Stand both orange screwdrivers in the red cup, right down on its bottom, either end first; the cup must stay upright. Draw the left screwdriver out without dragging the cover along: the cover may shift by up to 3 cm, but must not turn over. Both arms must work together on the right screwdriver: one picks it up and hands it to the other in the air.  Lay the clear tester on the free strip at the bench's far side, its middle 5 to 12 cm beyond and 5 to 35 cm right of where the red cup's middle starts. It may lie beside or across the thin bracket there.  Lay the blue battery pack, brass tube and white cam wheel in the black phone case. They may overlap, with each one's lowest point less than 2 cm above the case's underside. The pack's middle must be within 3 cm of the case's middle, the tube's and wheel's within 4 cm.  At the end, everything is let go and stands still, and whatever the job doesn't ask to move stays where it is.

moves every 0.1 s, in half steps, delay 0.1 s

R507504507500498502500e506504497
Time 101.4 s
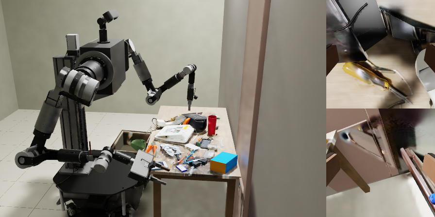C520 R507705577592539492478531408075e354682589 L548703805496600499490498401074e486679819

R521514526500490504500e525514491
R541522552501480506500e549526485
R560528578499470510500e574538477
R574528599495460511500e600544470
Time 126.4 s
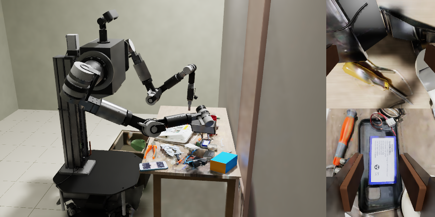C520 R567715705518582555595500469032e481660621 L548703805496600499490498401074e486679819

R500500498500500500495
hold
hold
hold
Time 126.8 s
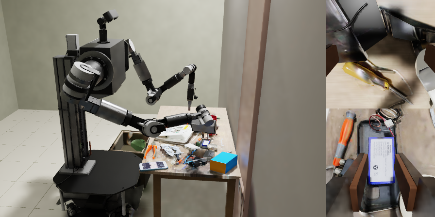C520 R567714705519582555595500468023e481660621 L548703805496600499490498401074e486679819

hold
R495502492498500502500e500500498
R481502474493500507500e499508486
R462504445487502511500e493520471
R446508419479504514500e487530455
R427512397471508515500e483536445
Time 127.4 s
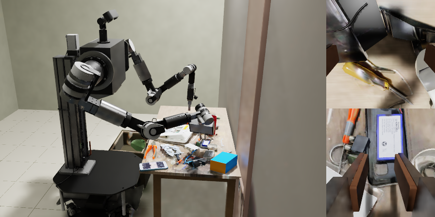C520 R561715696513587548595504468023e480663616 L548703805496600499490498401074e486679819

R414512380467510515500e478540438
R405514371463514516500e476538436
R403510371461516514500e474534440
R405506377463516512500e472532444
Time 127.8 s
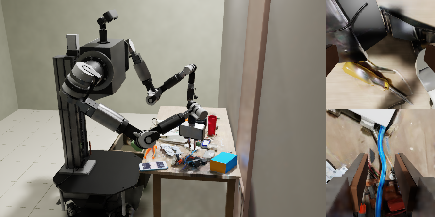C520 R544717674506596527591506460023e476670605 L548703805496600499490498401074e486679819

R415502394469516507500e473526450
R434500418476512504500e478520462
R461500452486508503500e488510477
R486500483494504501500e497504492
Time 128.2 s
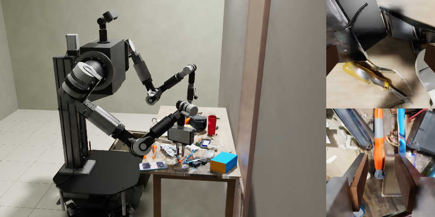C520 R525717650500600502586501449023e471676595 L548703805496600499490498401074e486679819

hold
hold
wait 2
R500518500500498500500e494504497
R500550500500494500500e483514494
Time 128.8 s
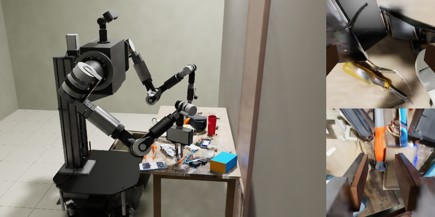C520 R524717649500600500585500448023e470676594 L548703805496600499490498401074e486679819

R498556498500494500500e481514494
R496528498e490508497
R498506498
hold
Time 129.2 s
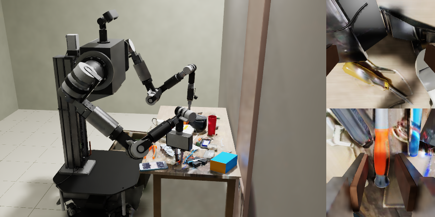C520 R523725649500600500587500450023e467678593 L548703805496600499490498401074e486679819

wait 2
R500504500
R500506500
R500508500
R500508500
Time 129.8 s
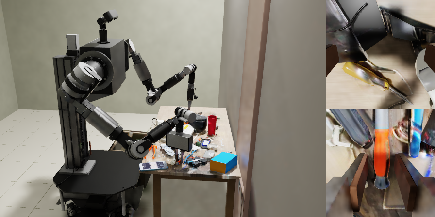C520 R523726649501600500587500450023e467678593 L548703805496600499490498401074e486679819

R500504500500500502495
R500502500500500500495
R502500500500500500492
R500500500500500500492
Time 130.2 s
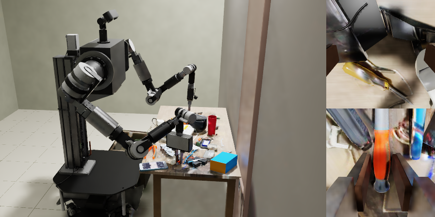C520 R523727649500600500587500451019e467679593 L548703805496600499490498401074e486679819

R500500500500500500494
R500500500500500500494
R500500500500500500495
R500500500500500500495
